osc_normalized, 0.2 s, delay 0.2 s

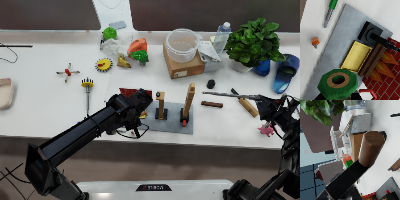R 330 -407 197, 89 35 -28, -31 3 -95, 22. L 297 89 137, 33 10 -94, 87 37 34, 21. Camera -20 -14 863, 48 3 -88, -2 -100 -4

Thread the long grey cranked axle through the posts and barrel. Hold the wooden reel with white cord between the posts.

[-0.035, 0.030, -0.046, 0.008, -0.018, 0.009, 0.99, -0.013, -0.150, 0.036, 0.025, -0.041, -0.127, 1.00]
